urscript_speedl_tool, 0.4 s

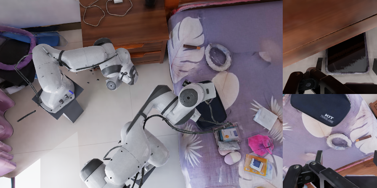R 271 1470 472, 28 88 38, -80 0 60, 89. L -126 2292 878, 20 78 59, 94 1 -33, 89. Camera 2303, 0 96 29, 100 0 0

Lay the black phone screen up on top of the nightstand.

speedl(in_tool([0.000, 0.000, 0.000, 0.00, 0.00, 0.00]), a=5) # right
rq_move(0) # right
speedl(in_tool([-0.004, 0.000, 0.009, 0.00, 0.00, 0.00]), a=5) # left
rq_move(0) # left
